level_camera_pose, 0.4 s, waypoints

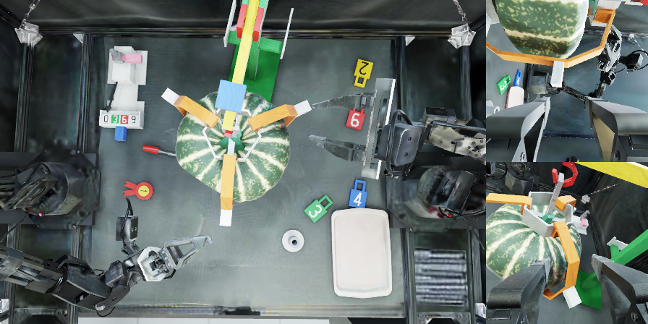R 124 519 111, -93 34 17, 4 -37 93, 46. L -73 633 -96, 87 2 50, -1 -100 5, 38. Camera 853, 0 100 9, 100 0 0
R531630278407534517504463593046 L482658226587502550499400505038

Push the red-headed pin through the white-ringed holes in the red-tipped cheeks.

R519613273407497537537473589047 L471668228595523519519404522038
